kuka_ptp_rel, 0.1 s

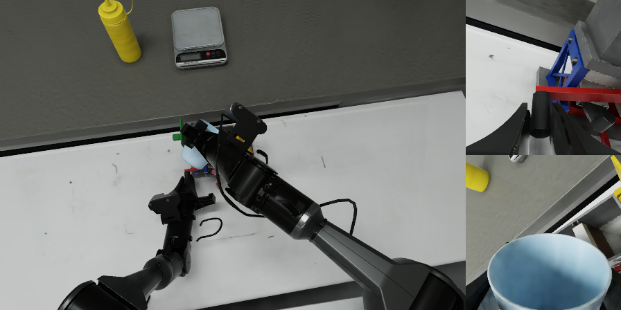R joints 41 108 -97 -24 40 91, 436 15 227, 68 28 -68, -35 -69 -63, 72. L joints -41 119 -44 -34 -54 -11, 412 84 44, 92 -17 -35, -5 -94 33, 13. Camera 161 1 794, 38 -5 -92, -14 -99 0

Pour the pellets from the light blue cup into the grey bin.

R: PTP_REL {A1 0.00, A2 0.03, A3 -0.06, A4 0.25, A5 0.06, A6 -0.11}
R: GRIP(65.3)
L: GRIP(0.0)
